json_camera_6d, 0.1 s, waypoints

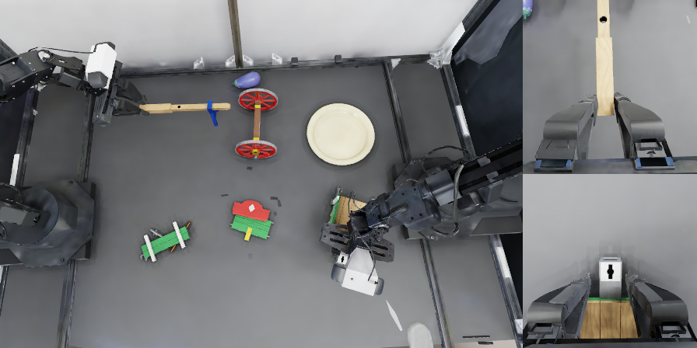R 192 189 756, -8 56 83, -96 -27 9, 35. L -272 -154 762, 70 25 67, -5 95 -31, 16. Camera 810, -1 -31 -95
{"right": {"position": [0.192, 0.189, 0.756], "rotation": [-0.275, 0.786, -0.554, -0.958, -0.272, 0.090], "gripper": 0.035}, "left": {"position": [-0.272, -0.154, 0.762], "rotation": [0.712, -0.186, -0.677, -0.047, 0.949, -0.310], "gripper": 0.016}}

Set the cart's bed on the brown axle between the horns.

{"right": {"position": [0.190, 0.195, 0.762], "rotation": [-0.272, 0.786, -0.555, -0.959, -0.269, 0.088], "gripper": 0.036}, "left": {"position": [-0.273, -0.154, 0.762], "rotation": [0.712, -0.191, -0.675, -0.040, 0.950, -0.311], "gripper": 0.000}}
